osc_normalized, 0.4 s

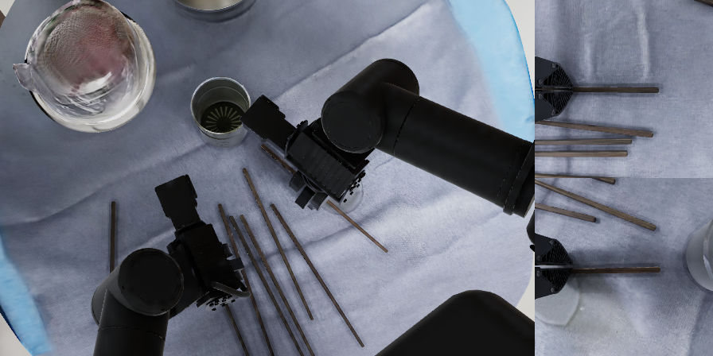R 339 -143 15, 0 0 -100, 30 -95 0, 5. L 303 57 16, 1 0 -100, -13 -99 0, 4. Camera 169 51 1253, 18 -11 -98, -52 -85 0

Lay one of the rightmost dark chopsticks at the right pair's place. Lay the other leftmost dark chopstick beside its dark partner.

[-0.002, -0.006, 0.051, 0.000, 0.000, 0.000, 1.00, -0.002, 0.007, 0.034, 0.000, 0.000, 0.000, 1.00]
